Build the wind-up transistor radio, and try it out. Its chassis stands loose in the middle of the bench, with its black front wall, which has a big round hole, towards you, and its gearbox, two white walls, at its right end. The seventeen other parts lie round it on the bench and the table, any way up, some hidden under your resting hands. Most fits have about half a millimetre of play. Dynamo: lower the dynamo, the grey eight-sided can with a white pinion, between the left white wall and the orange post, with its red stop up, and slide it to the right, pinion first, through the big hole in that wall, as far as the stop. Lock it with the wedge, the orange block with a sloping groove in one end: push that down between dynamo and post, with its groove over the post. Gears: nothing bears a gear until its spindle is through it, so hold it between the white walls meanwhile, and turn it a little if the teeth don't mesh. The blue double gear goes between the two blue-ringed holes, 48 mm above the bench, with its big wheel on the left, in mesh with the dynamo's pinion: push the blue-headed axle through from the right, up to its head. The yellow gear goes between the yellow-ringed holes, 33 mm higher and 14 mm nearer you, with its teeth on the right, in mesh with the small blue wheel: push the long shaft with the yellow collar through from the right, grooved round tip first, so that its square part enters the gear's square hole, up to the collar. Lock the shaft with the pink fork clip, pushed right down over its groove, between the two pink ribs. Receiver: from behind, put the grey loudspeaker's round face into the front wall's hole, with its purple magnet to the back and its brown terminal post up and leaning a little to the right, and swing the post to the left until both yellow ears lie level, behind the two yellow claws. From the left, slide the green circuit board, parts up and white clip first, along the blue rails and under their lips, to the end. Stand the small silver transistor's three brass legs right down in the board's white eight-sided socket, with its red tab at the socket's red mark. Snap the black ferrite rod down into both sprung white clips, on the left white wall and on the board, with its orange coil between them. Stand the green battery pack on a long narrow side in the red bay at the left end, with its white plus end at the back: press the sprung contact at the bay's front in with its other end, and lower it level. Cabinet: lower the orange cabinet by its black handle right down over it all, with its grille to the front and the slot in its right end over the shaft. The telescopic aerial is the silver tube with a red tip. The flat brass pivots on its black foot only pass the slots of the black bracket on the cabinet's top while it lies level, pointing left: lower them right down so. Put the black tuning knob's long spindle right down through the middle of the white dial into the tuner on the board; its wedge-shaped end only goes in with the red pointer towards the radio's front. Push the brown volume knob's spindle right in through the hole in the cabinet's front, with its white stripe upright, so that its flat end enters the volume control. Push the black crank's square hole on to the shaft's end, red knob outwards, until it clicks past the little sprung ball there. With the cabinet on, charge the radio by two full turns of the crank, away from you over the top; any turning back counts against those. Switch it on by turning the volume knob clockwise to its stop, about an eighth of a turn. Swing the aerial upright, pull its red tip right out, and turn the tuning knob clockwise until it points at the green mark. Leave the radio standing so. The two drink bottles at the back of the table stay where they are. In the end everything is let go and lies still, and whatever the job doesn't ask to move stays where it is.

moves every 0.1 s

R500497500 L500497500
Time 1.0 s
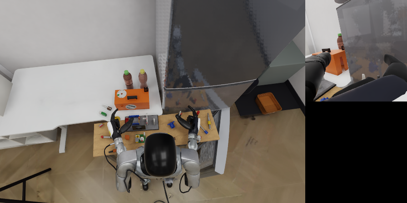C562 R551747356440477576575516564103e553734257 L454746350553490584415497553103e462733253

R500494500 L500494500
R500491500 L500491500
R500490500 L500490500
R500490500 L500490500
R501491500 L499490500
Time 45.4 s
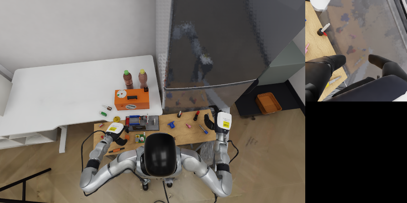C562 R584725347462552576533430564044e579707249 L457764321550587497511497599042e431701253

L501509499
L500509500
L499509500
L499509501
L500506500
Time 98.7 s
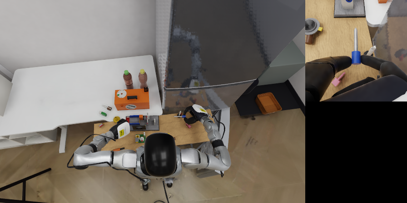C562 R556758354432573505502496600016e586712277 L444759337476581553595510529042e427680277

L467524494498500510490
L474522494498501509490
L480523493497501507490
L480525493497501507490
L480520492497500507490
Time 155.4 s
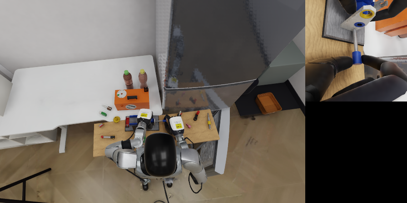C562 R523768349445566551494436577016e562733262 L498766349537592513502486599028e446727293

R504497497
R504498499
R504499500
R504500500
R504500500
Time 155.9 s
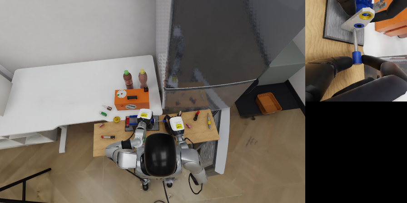C562 R523768348445566551494436577016e562733261 L498766349537592513502486599028e446727293

R504500500
R504501501
R504501501
R504502500
R503502500
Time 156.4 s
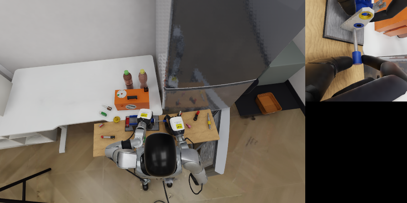C562 R523767348445566551494436577016e562733261 L498766349537592513502486599028e446727293

R502501500
R502502500
R502501500
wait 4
R498500500
R497500500
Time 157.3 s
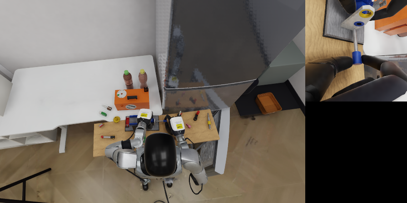C562 R524768348445566551495436577016e562733261 L498766349537592513502486599028e446727293

R496500500
R495500500
R494500499
R493500499
R493500499
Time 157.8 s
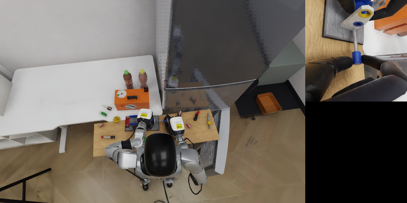C562 R523768349446566552496437577016e562733261 L498766349537592513502486599028e446727293

R493500499501498500490
R493500500
R493500500
R494500500
R495499499
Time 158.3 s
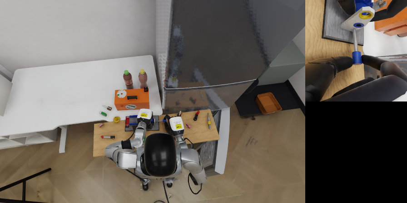C562 R523768349446566552495436577016e561733262 L498766349537592513502486599028e446727293

R495499499
R495499499
R495499499
R495499499
R495499499
R500500500500500500490
R500500500
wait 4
R502500500
R504500500
R505500500
R506500500
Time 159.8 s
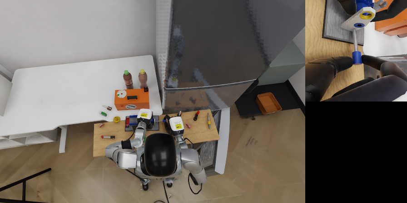C562 R523768349446566552494436576016e562733262 L498766349537592513502486599028e446727293

R505500502
R505501504
R504502506
R504502507
R504502505
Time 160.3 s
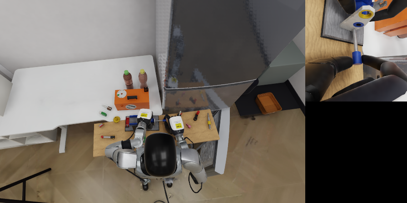C562 R523768350445566551493436576016e562733263 L498766349537592513502486599028e446727293

R505501503
R505501502
R505501502
R504500502
R504500502
R504500502
R504500502
R503500501
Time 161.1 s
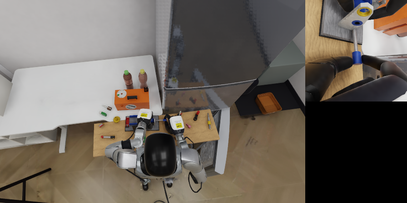C562 R523768350445566552495436576016e562734263 L498766349537592513502486599028e446727293

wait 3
R499501500
R498501500
R497501500499499500490
R496501500
R495500499
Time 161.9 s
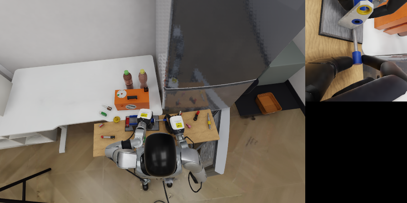C562 R524769351446567551494436577016e562734263 L498766349537592513502486599028e446727293

R494499499
R494499499
R494499499
R494499500
R494499500
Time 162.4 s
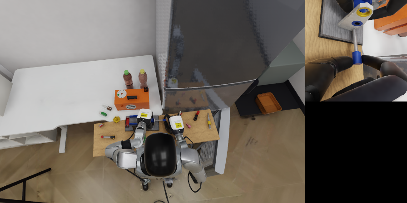C562 R523769351445567551495437577016e561734263 L498766349537592513502486599028e446727293

R495499499
R495499499
R495499499
R495499499
R496499499
R496499499
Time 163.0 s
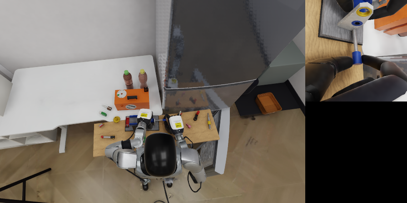C562 R523769351446567551495437577016e561734263 L498766349537592513502486599028e446727293

R496499499
R500500500500500500490
R500500500
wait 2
R501500500
R503499500
R505499499
R505499499500500501490
R505498499
R505497499
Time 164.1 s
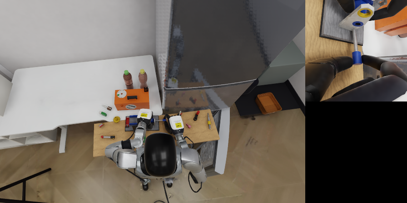C562 R523769350445567550494437577016e562734263 L498766349537592513502486599028e446727293

R505496499
R504495499
R504496500
R504497501
R504499501
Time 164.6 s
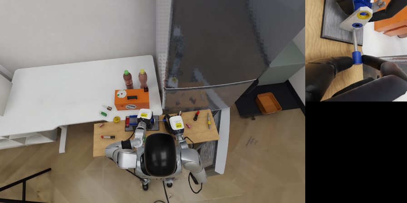C562 R523767350445567550494437577016e562733262 L498766349537592513502486599028e446727293

R504499501
R504499501
R504499501
R504499501
R504500501
R504500501
R503501501
R502501500
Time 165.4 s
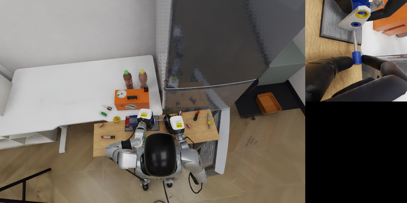C562 R524767350445566551494436577016e562733262 L498766349537592513502486599028e446727293

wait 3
R500501500
R498501500501500501490
R497501500
R496501500
R494500500
R494500500
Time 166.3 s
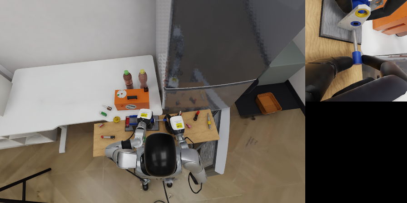C562 R523767350445566552496436577016e562733262 L498766349537592513502486599028e446727293

R494500500
R494500500
R494501500
R494501500
R495501500
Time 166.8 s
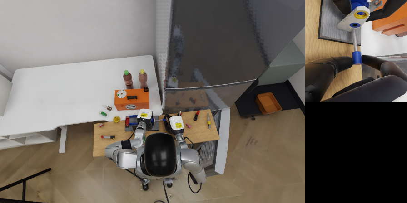C562 R523767350445565552496436577016e561734262 L498766349537592513502486599028e446727293

R495501499
R496500499
R496500499
R495500499
R496500499
R496500499
R497500499
R500500500
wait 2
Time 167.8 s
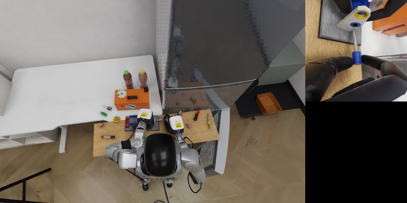C562 R523767350446566552496436576016e561734263 L498766349537592513502486599028e446727293

hold
hold
R501499499
R503499499
R503500498
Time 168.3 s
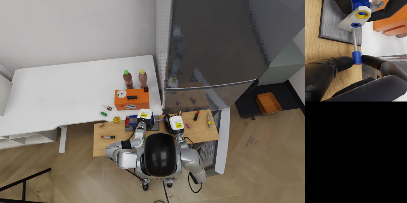C562 R523767350445566551495436576016e562734263 L498766349537592513502486599028e446727293

R505500498
R504502498
R504504499
R504506499
R503506499
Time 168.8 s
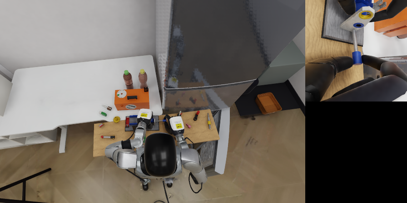C562 R523768349444565551494436576016e562733263 L498766349537592513502486599028e446727293

R503504500
R503502500
R503501500
R503501501
R503501501
R504501501
R503501501
R503501501
R503500501
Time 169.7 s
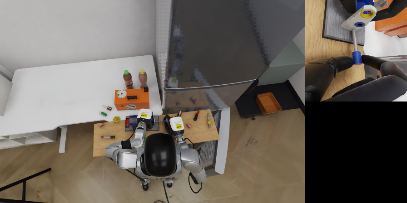C562 R523769349444565551495436577016e562733263 L498766349537592513502486599028e446727293

R503500500
R502500500
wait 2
R500499501
R499499501
R497499501
R496499500
R495499500
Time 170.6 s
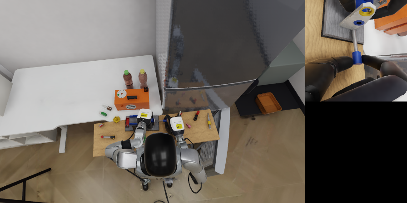C562 R523769349445565552496436577016e561734262 L498766349537592513502486599028e446727293

R494499500
R494500500499499499490
R494500500
R495499500
R496499500
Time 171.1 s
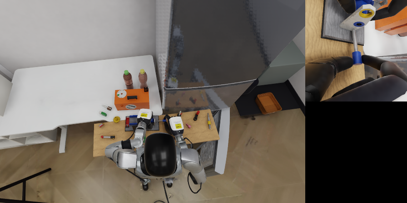C562 R523769350446566552496436577016e561734262 L498766349537592513502486599028e446727293

R496500499
R496500499
R496500499
R496500499
R496500499
R497500499
R500500500
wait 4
R501499500
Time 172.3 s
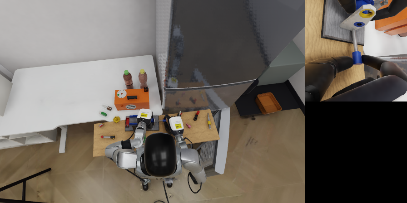C562 R523769350446567552495436577016e561734263 L498766349537592513502486599028e446727293

R504498500
R505498500
R507497501
R509496502
R509497502
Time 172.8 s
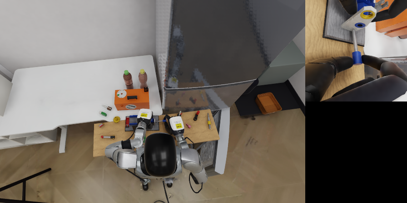C562 R523768349444566550493437577016e562733263 L498766349537592513502486599028e446727293

R508498502
R508499502
R508500502
R508500502
R508500502
R507500502
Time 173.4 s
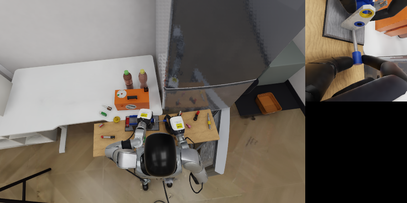C562 R524768349445566550494437577016e563733262 L498766349537592513502486599028e446727293

R505500502
R503500501
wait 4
L500497500
L499494499
L499492499
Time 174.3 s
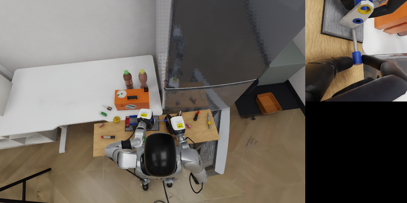C562 R525768350445566551494436577016e563733262 L498766348537592512502487599028e446727293

L499490502
L500500500500500500490
L500500500
hold
hold
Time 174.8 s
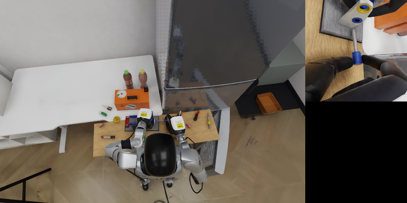C562 R525768350445566551494436577016e563733262 L498765349537592512502486599028e446727294

hold
hold
L500498499
L500495500501499500490
L500494502
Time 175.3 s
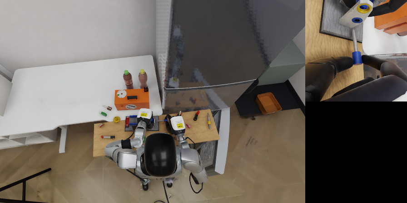C562 R525768350445566551494436577016e563733262 L498764348537592511502487599028e446727295

L499493505
L499493506
L499493506
L499494506
L499495506
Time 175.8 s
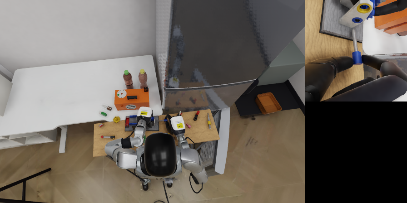C562 R525768350445566551494436577016e563733262 L498762350537592513502486599028e446726296

L499495506
L498495506
L498495507
L498496507
L498496507
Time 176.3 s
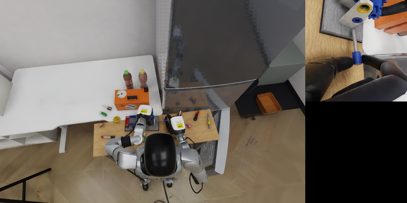C562 R525768350445566551494436577016e563733262 L498760353537592513502486599028e446724298

L497496507
L499496506
L501496506
L501496505
L500495504
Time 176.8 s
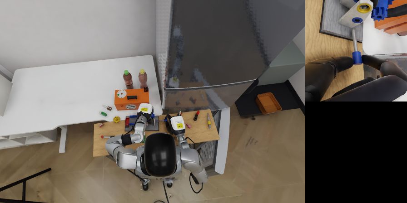C562 R525768350445566551494436577016e563733262 L499758354537592512502486599028e447723301

L499495503
L499493503
L500492503
L501491503
L501491503
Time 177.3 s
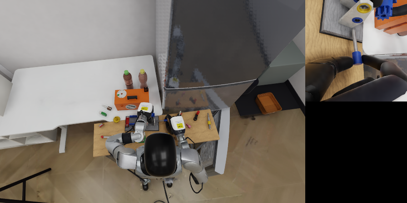C562 R525768350445566551494436577016e563733262 L499756355537592512502487599028e447722302

L501491503e502501501
L501494501e502503498
L501496501
L498498501
hold
